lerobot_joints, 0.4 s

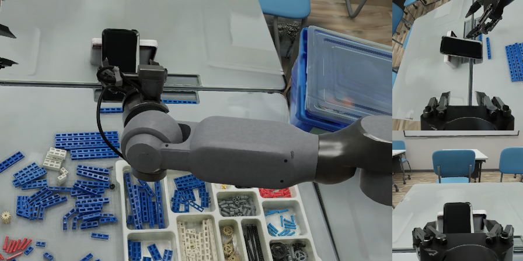R joints 4 80 -67 77 89 7 66, 693 67 135, 92 2 -38, 2 -100 0, 87. L joints -29 -33 77 -70 -34 -8 40, 667 284 177, 48 -50 -73, -86 -9 -50, 47. Camera 9 196 864, 55 -27 -79, -15 -96 22
{"right_j1.pos": 4.2, "right_j2.pos": 79.6, "right_j3.pos": -67.2, "right_j4.pos": 76.6, "right_j5.pos": 88.9, "right_j6.pos": 6.9, "right_j7.pos": 65.8, "right_grip.pos": 100, "left_j1.pos": -29.4, "left_j2.pos": -32.9, "left_j3.pos": 77.4, "left_j4.pos": -70.3, "left_j5.pos": -33.9, "left_j6.pos": -7.9, "left_j7.pos": 40.2, "left_grip.pos": 53}

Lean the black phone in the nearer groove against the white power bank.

{"right_j1.pos": 3.3, "right_j2.pos": 79.2, "right_j3.pos": -65.4, "right_j4.pos": 77.8, "right_j5.pos": 87.5, "right_j6.pos": 5.6, "right_j7.pos": 66.3, "right_grip.pos": 100, "left_j1.pos": -29.4, "left_j2.pos": -32.9, "left_j3.pos": 77.4, "left_j4.pos": -70.3, "left_j5.pos": -33.9, "left_j6.pos": -7.9, "left_j7.pos": 40.2, "left_grip.pos": 54}
